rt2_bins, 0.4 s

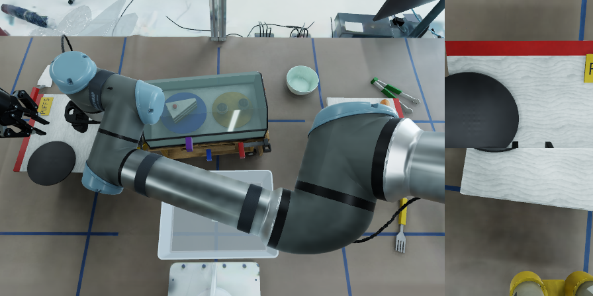R 471 233 143, 0 -1 -100, 100 8 0, 40. L 489 482 184, -1 -21 -98, 100 -4 0, 31. Camera 177 -26 811, 35 -1 -94, -2 -100 0

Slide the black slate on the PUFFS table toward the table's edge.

0 128 128 129 128 128 128 97 128 128 128 128 128 128 168
